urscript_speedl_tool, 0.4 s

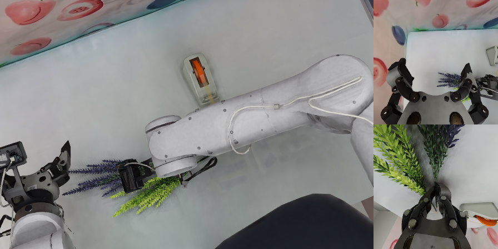R -29 1140 117, 0 100 0, -32 0 95, 1. L -291 943 106, -27 59 76, 94 -1 34, 121. Camera 1160, 0 99 17, 100 0 0

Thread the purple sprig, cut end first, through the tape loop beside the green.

speedl(in_tool([-0.050, 0.009, 0.006, 0.00, 0.00, 0.00]), a=5) # right
rq_move(255) # right
speedl(in_tool([0.000, 0.000, 0.000, 0.00, 0.00, 0.00]), a=5) # left
rq_move(0) # left
